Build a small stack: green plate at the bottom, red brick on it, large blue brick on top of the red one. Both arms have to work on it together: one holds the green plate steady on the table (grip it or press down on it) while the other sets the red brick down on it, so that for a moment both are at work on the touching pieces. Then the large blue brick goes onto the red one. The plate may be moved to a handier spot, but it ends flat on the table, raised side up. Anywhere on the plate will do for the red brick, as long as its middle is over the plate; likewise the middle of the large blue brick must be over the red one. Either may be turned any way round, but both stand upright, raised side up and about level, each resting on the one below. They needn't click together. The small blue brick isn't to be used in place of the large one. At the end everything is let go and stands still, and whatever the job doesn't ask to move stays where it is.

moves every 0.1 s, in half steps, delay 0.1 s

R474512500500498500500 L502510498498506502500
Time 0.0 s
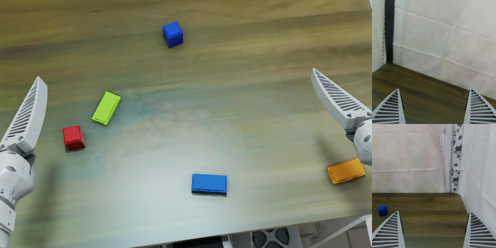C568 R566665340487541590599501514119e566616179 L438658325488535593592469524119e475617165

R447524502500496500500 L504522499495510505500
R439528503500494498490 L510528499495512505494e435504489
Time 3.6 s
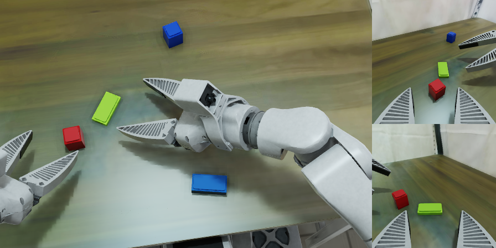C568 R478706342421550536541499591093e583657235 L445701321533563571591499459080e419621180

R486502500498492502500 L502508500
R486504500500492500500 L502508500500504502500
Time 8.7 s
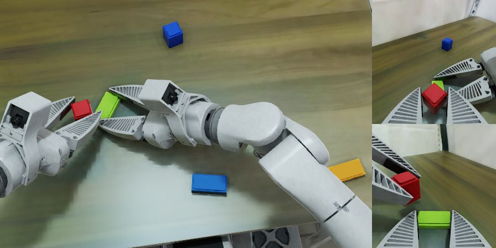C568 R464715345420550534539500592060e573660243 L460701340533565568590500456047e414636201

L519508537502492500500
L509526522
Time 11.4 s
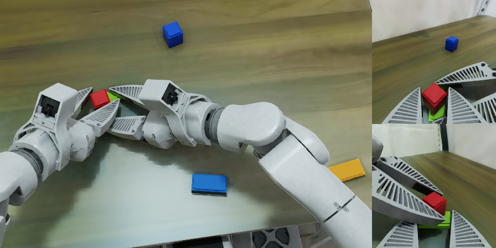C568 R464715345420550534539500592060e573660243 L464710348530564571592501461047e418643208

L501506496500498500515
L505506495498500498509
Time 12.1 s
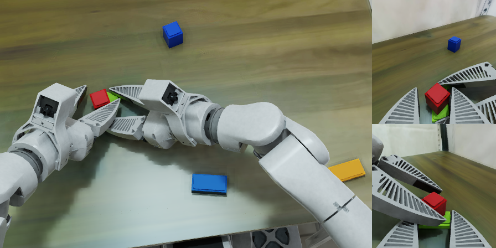C568 R464716345420550534539500592063e573660243 L463710348529564572592501462060e418642207

R513492496500502500509 L491464452
R525482492 L488456446
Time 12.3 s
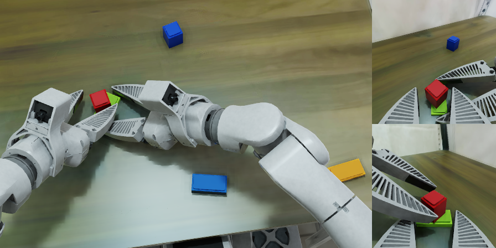C568 R464715345420550534539500592074e574659242 L461707344529564571592501462060e418640202

R526484488 L493464452
R531482480 L495464451
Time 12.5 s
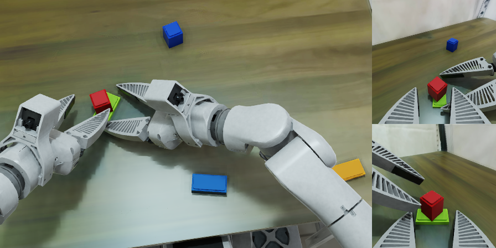C568 R467714345421550535540499592074e575659241 L459703340529564571592501462060e418637198

R540474475 L489458448
R543472470498502500500 L490456444
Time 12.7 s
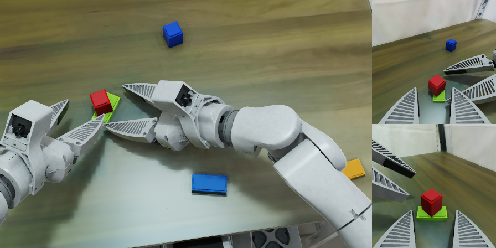C568 R472711343421550535540499592074e579659238 L457698334529564571592501462060e418633192

R546476460 L493462449
R552478451498504500500 L496468457
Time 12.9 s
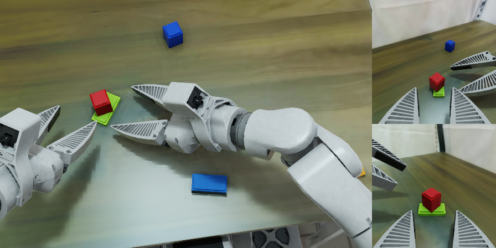C568 R475709341421550536541499591074e581658235 L455695331529564571592501462060e418630188

R548482448496504499500 L497472463
R546484446496504501500 L503484478
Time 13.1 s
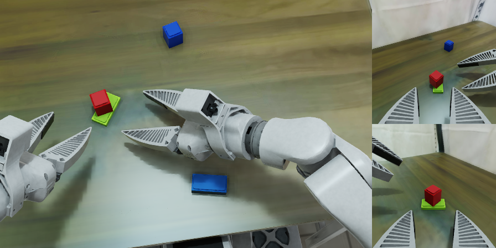C568 R481707337422551537542499591074e585656230 L454692327529564571592501462060e419627184

R550484445498506500500 L509492493
R549482442498506500500 L508492501
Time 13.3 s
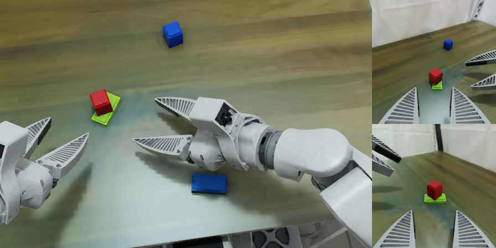C568 R488705332424552539545499589074e589652222 L454692325529565570592500462060e419625182

R549486444 L508492501
R549490444498504502500 L508492501
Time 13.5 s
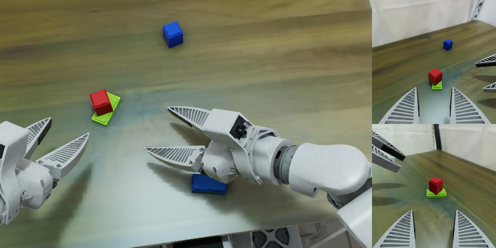C568 R492704328425552540546499589074e591649217 L454692325529565570592500462060e419625182

R547492442498506500500 L508492503
R547496442 L504494503
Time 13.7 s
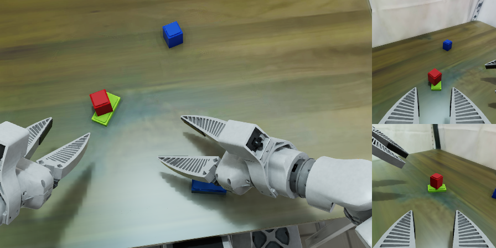C568 R499704322426553542549499587074e595644209 L454691325529565570592500461060e419625182

R549500442498504502500 L502496502
R547502444498506502500
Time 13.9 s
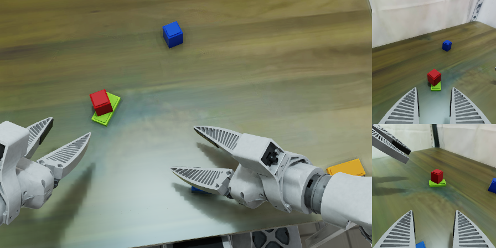C568 R503704319427553543550499587074e597640205 L454691325530564571592500461060e419625182

R545506444498506500500
R539508451
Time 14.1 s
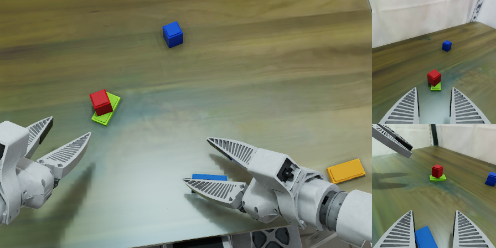C568 R509705314428554544552499586074e598634199 L454691325530564571592500461060e419625182

R532506460498504502500
R527506468
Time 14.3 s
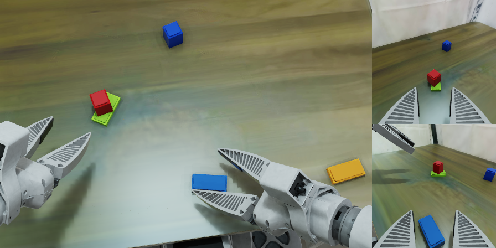C568 R514706309429554545553499585074e600629194 L455691325530564571592500461060e419625182

R517502478
R512502484500502502500
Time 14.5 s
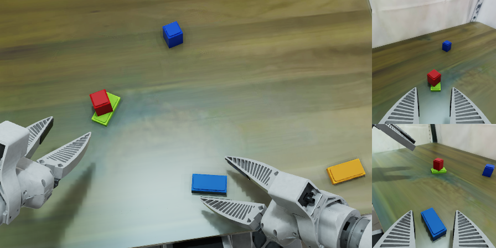C568 R516707307429554545553499585074e600627193 L455691325530564571592500461060e419625182

R514500486
R514500486500504502500
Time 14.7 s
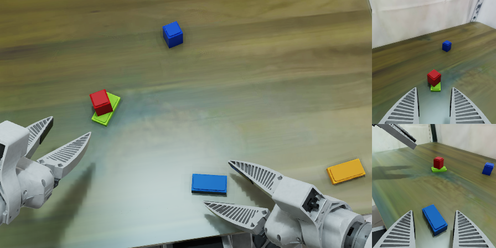C568 R518707305430554546554499584074e600625191 L455691325530564571592500461060e419625182

R510500487
R507498491
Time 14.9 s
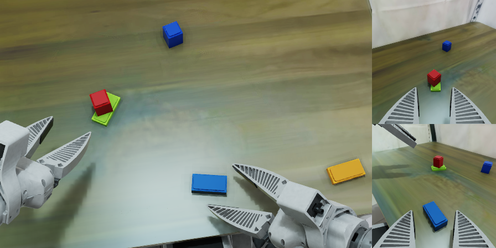C568 R519708303430554546555500584074e600623190 L455691325530564571592500461060e419625182

R507498493
R507498495
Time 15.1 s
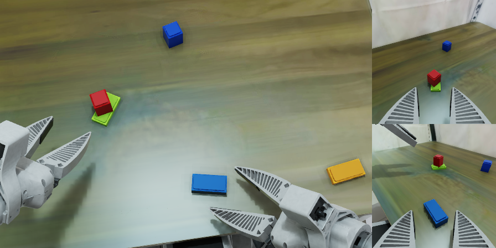C568 R519708303430554546555500584074e600623190 L455691325530564571592500461060e419625182

R507498495500502500500
R505496495
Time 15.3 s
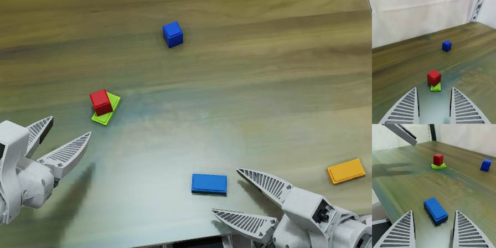C568 R520708302430555546555500584074e600622189 L455691325530564571592500461060e419625182

R502494498
R500492502
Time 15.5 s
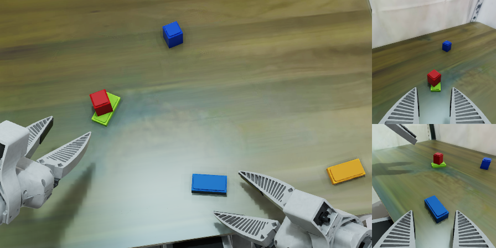C568 R521709301431555546555500583074e600621189 L455691325530564571592500461060e419625182

R499492504
R497492504
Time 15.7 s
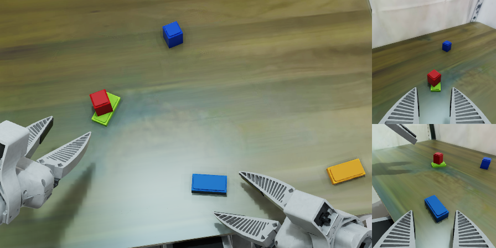C568 R521709301431555546555500583074e600621189 L455691325530564571592500461060e419625182

R498496502
hold
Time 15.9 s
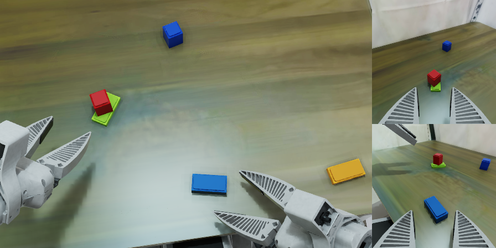C568 R521708302431555547555500583074e600621189 L455691325530564571592500461060e419625182

hold
hold
